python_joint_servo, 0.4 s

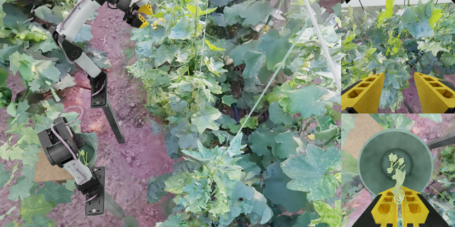R joints 116 97 33 -17 -2 -16, -114 -36 690, -10 12 -99, 74 67 0, 4. L joints 38 76 103 -75 45 35, 288 335 1135, 81 -27 -53, -29 -96 5, 60. Camera 324 -575 2046, 2 45 -89, 100 -8 -2
right.servo_j([2.016, 1.691, 0.580, -0.302, -0.040, -0.286])
right.gripper.move(0.004)
left.servo_j([0.664, 1.323, 1.792, -1.311, 0.793, 0.618])
left.gripper.move(0.060)

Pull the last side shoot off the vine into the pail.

right.servo_j([2.069, 2.036, 0.571, 0.049, -0.035, -0.194])
right.gripper.move(0.000)
left.servo_j([0.825, 1.439, 1.809, -1.418, 0.763, 0.830])
